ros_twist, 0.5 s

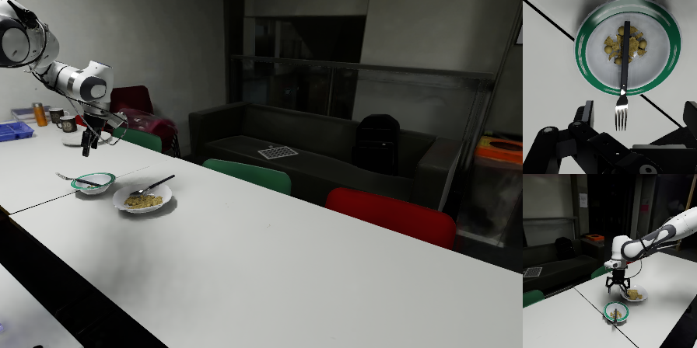R 562 376 169, -20 21 -96, -73 -68 0, 87. Camera 1 -840 607, 75 53 -40, 59 -81 2

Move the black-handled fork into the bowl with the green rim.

twist: {linear: {x: -0.001, y: 0.000, z: -0.001}, angular: {x: 0.00, y: 0.00, z: 0.00}}
gripper: {position: 0.088}
